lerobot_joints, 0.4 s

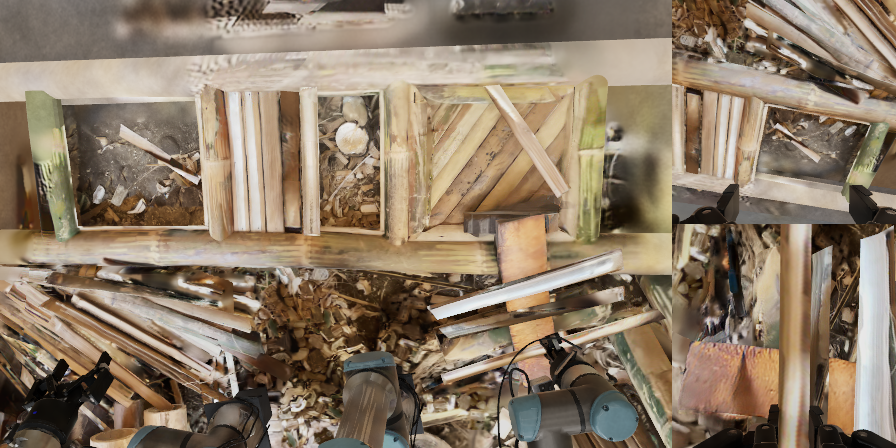R joints -2 -91 124 -118 -87 -10, 134 -613 275, 5 9 -99, 99 14 6, 25. L joints 72 -127 111 -102 -82 -15, 372 272 596, 48 0 -88, 0 100 0, 87. Camera 586 -403 1446, -7 17 -98, -21 -97 -15
{"right_j1.pos": -1.7, "right_j2.pos": -91.0, "right_j3.pos": 123.6, "right_j4.pos": -117.6, "right_j5.pos": -87.2, "right_j6.pos": -9.8, "right_grip.pos": 29, "left_j1.pos": 71.9, "left_j2.pos": -126.7, "left_j3.pos": 111.0, "left_j4.pos": -102.2, "left_j5.pos": -81.6, "left_j6.pos": -15.4, "left_grip.pos": 99}

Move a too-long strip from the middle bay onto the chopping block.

{"right_j1.pos": -4.2, "right_j2.pos": -92.2, "right_j3.pos": 124.7, "right_j4.pos": -117.5, "right_j5.pos": -87.3, "right_j6.pos": -10.2, "right_grip.pos": 0, "left_j1.pos": 71.9, "left_j2.pos": -126.7, "left_j3.pos": 111.0, "left_j4.pos": -102.2, "left_j5.pos": -81.6, "left_j6.pos": -15.4, "left_grip.pos": 100}
